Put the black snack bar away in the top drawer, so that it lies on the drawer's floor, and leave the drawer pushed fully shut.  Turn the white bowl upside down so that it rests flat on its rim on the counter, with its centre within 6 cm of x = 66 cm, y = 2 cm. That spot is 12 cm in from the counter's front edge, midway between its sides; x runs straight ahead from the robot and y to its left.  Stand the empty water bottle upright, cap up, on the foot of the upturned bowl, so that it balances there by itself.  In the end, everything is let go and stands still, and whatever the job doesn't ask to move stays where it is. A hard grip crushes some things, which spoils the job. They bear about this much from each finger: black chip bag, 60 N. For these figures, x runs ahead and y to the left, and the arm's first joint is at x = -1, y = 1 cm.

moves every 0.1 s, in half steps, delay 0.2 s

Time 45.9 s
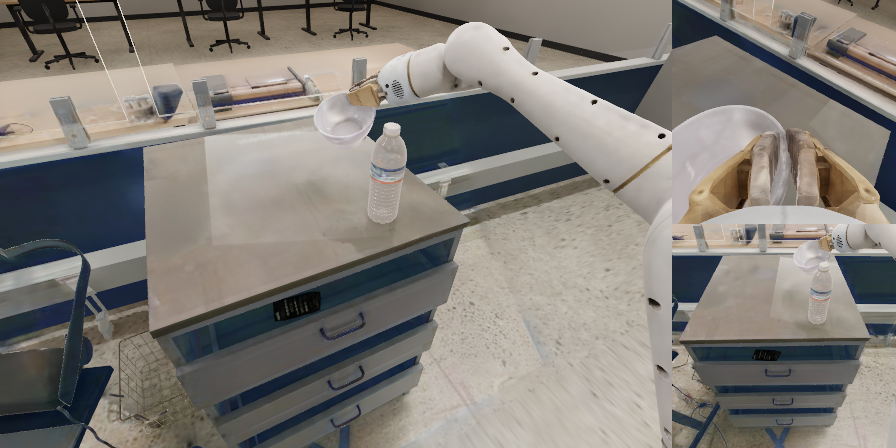C541 R509560433429542557452530418006e594551309

R417460440552486447496
R417472431550488446496
R422480427552488447496
R430498421550488450496
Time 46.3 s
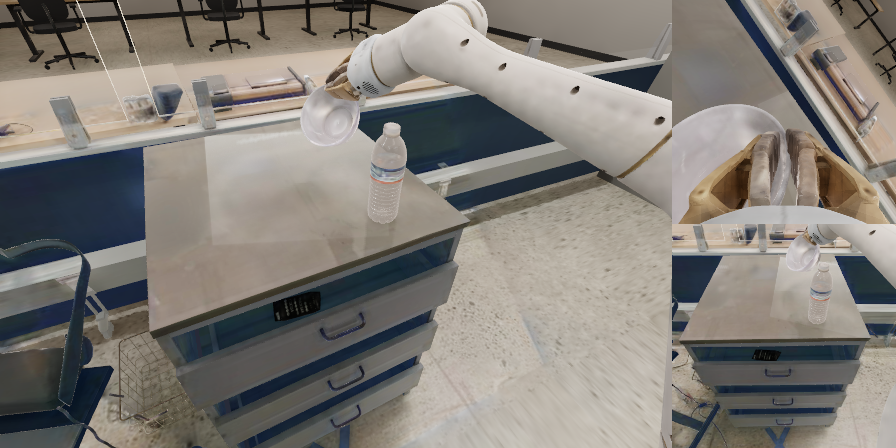C541 R498555425441545567474568431005e589542302

R440510417547490451496
R451532409546490453496
R457546406545490454496
R469558406543492453496
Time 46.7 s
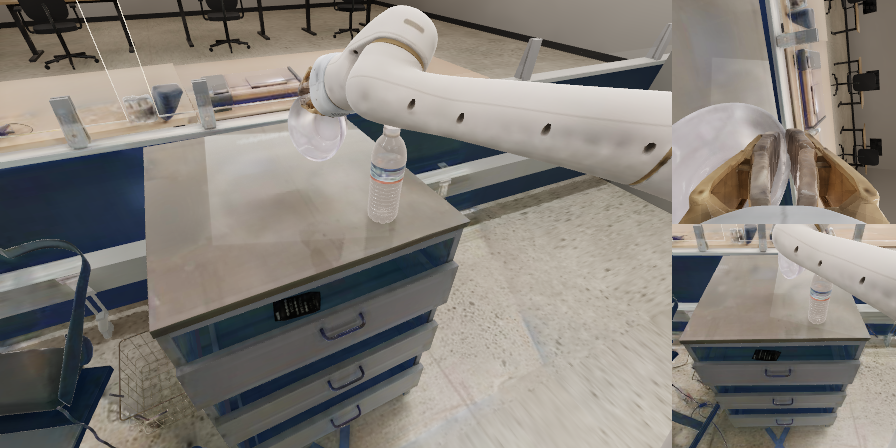C541 R485557409453536581512593465005e587535292

R472560405545492454497
R472564405545492454497
R471566407545492454497
R470566409543492453497
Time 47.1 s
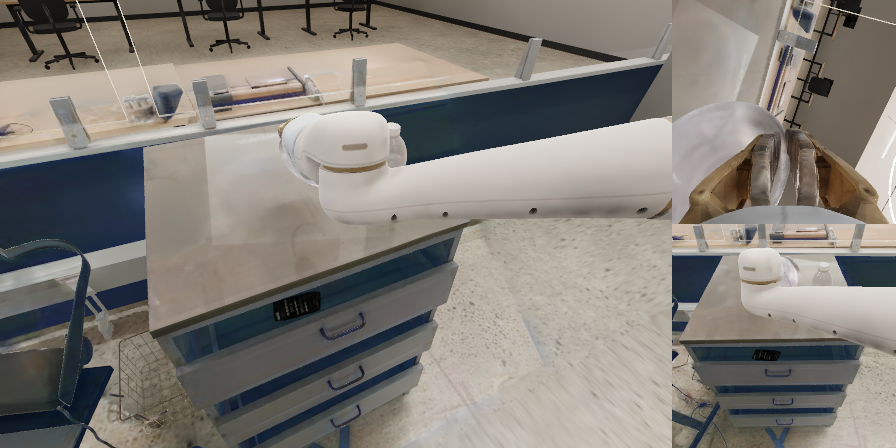C541 R480567392460525588541591493005e588533288

R470568411542492455497
R477562436534494462497
R482564460524494470497
R490560481516496477497
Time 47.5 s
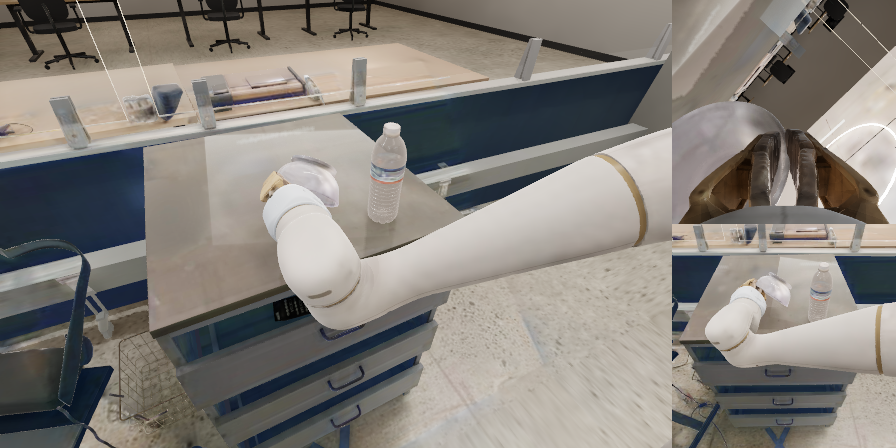C541 R475581373461508592569568523005e582533289

R495558493511498481497
R498542499508498486514
R498534499504498489506
R500522500502500492519
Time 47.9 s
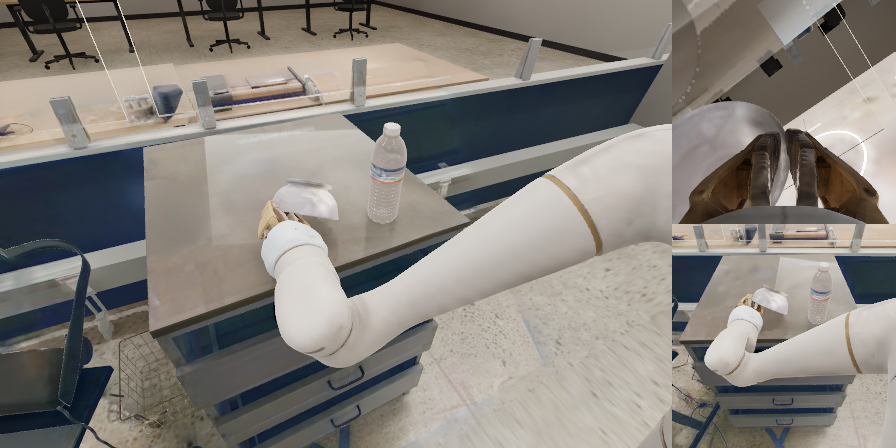C541 R473589371460505592576558530006e577534292

R498514499500500496515
R501520494499498486513
R503530490494496474505
R505532487493496468500
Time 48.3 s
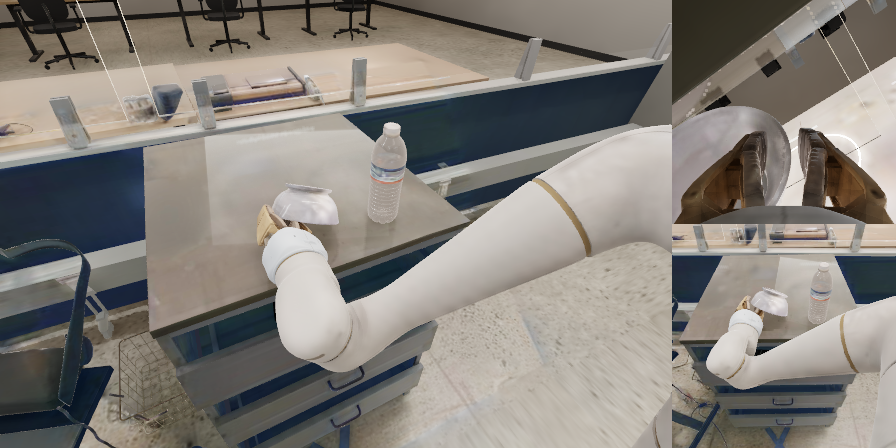C541 R473593371460507591580552531028e576535292

R508528486495496465500
R506528482493494464500
R507526481494494466500
R509518477498494471500
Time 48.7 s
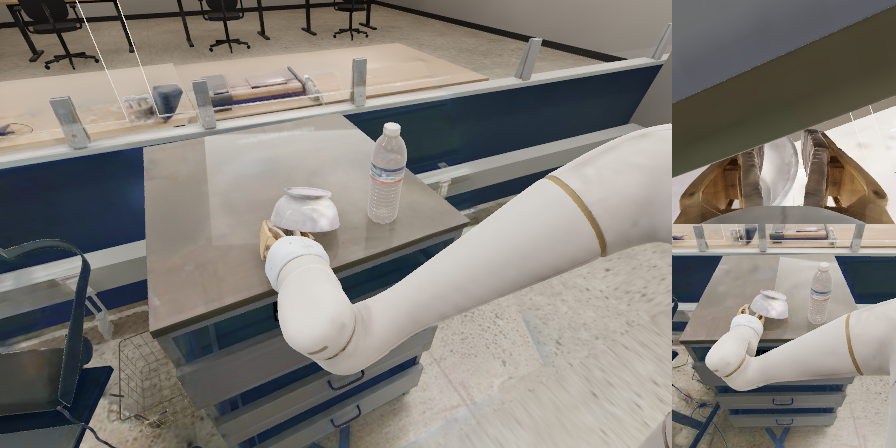C541 R474599368461521590589534531030e578534291

R511514474499494474500
R514512469499494474500
R514508464501492478500
R519498455504492481500
